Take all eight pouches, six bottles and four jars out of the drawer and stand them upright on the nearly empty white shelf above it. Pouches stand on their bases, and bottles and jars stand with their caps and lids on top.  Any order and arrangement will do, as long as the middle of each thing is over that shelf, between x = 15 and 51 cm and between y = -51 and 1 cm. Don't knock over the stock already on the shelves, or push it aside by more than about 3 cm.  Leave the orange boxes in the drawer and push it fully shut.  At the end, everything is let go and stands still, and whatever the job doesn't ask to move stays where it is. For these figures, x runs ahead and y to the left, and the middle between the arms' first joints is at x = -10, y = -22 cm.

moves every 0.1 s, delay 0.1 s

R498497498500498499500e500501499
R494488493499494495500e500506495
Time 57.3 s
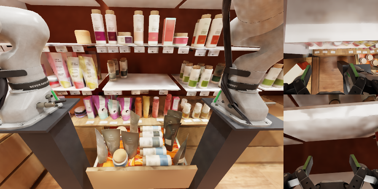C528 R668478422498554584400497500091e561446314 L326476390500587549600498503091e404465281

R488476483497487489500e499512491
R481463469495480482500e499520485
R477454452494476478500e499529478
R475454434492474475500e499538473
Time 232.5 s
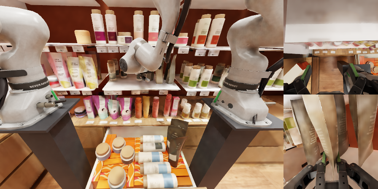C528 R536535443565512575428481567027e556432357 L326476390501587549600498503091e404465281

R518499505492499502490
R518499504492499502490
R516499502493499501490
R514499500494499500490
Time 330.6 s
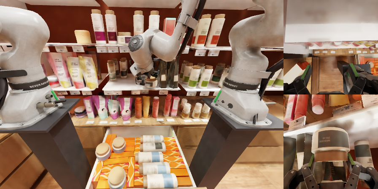C528 R520558425529565570407502537076e571420363 L326476390500587549600498503091e404465281

R497501506499500503490
R497503506499500503490
R497504507499500503490
R497505507499500503490
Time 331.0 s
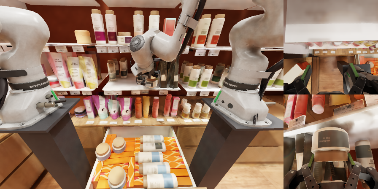C528 R521558426529566570407502536076e571420363 L326476390500587549600498503091e404465281

R496505506499500503490
R495504505500500503490
R494503505500500503490
R494502504500501503490
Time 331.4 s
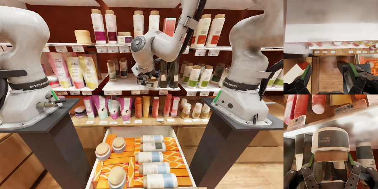C528 R521559427528566570407503535076e571420364 L326476390500587549600498503091e404465281

R494502504500501503490
R494502504500501503490
R494502504
R495501503
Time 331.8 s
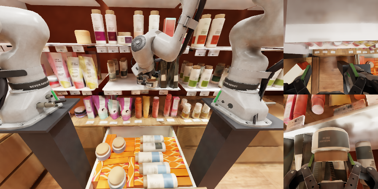C528 R521559427528567569407502536076e571420364 L326476390500587549600498503091e404465281

R495501502
R495500500
R496500500
R497500500
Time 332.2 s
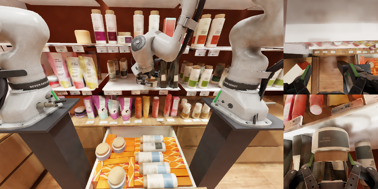C528 R520559428527567569407500536076e570420364 L326476390500587549600498503091e404465281

hold
hold
hold
hold
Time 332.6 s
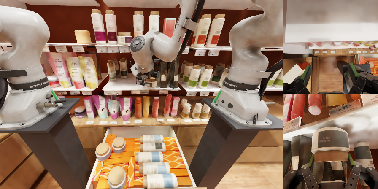C528 R519560428527567569407500536076e570421364 L326476390500587549600498503091e404465281

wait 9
R501503499
R501507499
R501507499
R501507499
R500506499500500500515
R499504499500500500515
R499503499500500501515
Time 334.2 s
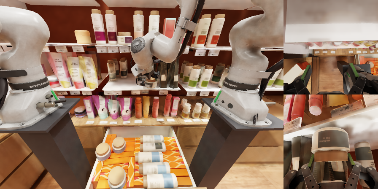C528 R520561428527567569407501536079e569421364 L326476390500587549600498503091e404465281

R498502499500500501512
R499503499
R500503499
R500503499
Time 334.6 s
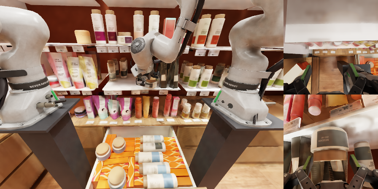C528 R520561428527566570407500536091e569421363 L326476390500587549600498503091e404465281

R500503499
R500503499
R500503499
R500502499
R495489487
R490476474
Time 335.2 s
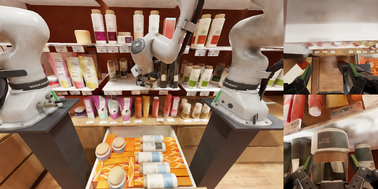C528 R519561428527567570407500536091e569421363 L326476390500587549600498503091e404465281

R486469463
R488464455
R491463453
R494466453496497497500
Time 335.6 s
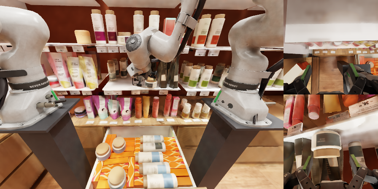C528 R512556417525566571406497535091e571420360 L326476390500587549600498503091e404465281

R496469454494493495500
R499474461493492494500
R504479468491488491500
R508484474489484490500
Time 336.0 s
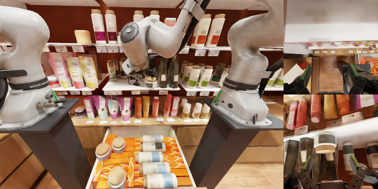C528 R507551405519568571403501526091e575417357 L326476390500587549600498503091e404465281

R512488479487481489500
R514492480486479489500
R514494481485477489500
R513495482485476490500
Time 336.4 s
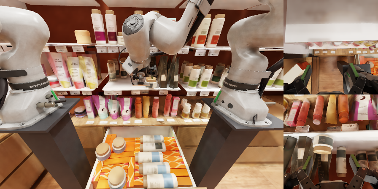C528 R506551399513573567401512506091e579415357 L326476390500587549600498503091e404465281

R512496483486476490500
R511496484486476490500
R509498484487475491500
R507500484487475491500
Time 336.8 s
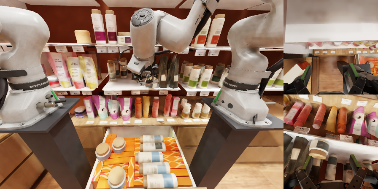C528 R506553394505581559404521480091e583413359 L326476390500587549600498503091e404465281

R507503483487475491500
R506505483487475491500
R505507481487475491500
R504509480487475491500
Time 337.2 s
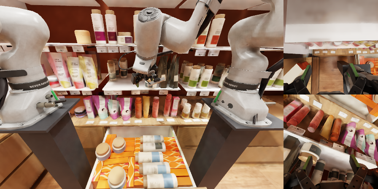C528 R505557389499587550414525454091e584413360 L326476390500587549600498503091e404465281

R502514478487476490500
R500519477487476490500
R496527476487477490500
R494534475487477490500
